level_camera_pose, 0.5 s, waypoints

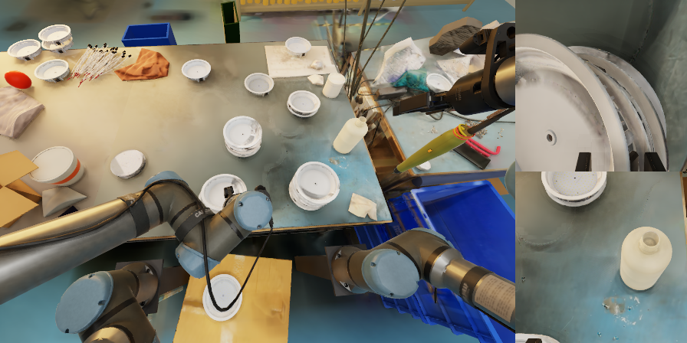R 401 340 334, -6 87 48, 99 2 10, 87. L -71 638 155, -24 94 23, 29 30 -91, 36. Camera 766, 4 91 42, 100 -4 0
R600585333494587548599502510087 L482660289476594523529530409036

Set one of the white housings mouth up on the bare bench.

L482660289476594523529530409000
